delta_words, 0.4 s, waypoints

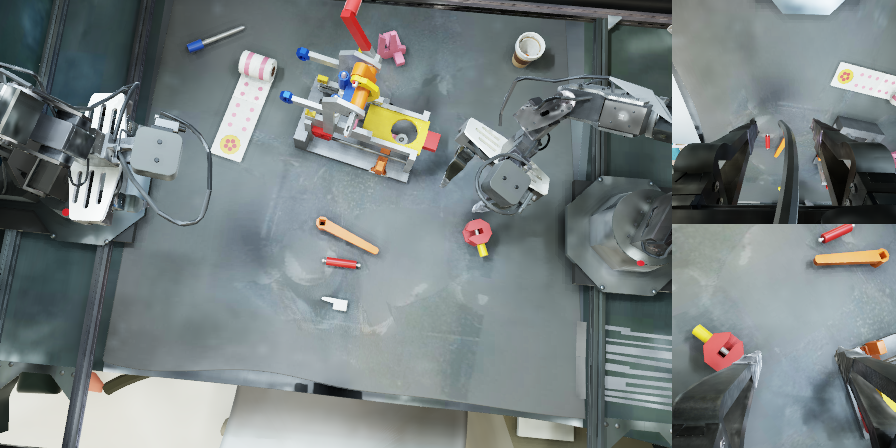R 204 803 199, -47 79 -39, -80 -20 56, 58. L -248 668 181, 24 97 -3, 9 1 100, 48. Camera 919, 1 98 19, 100 -1 0

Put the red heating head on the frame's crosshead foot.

R right 32 down 12 near 4 tipnear 19 ccw 3 tipleft 5 open 1 L right 5 down 5 tipaway 1 tipleft 1
